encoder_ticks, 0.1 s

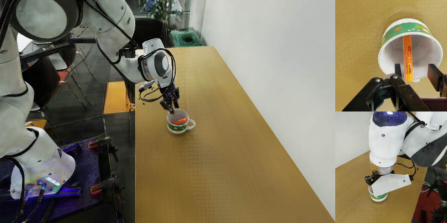R joints -8 23 24 -126 -56 144 110, 557 120 142, 22 -27 -94, 77 63 0, 41. Camera 302 -446 761, 25 65 -72, 94 -35 1
1952,2315,2326,611,1416,3692,3299,41

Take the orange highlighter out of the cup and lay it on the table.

1964,2321,2318,625,1399,3678,3318,41
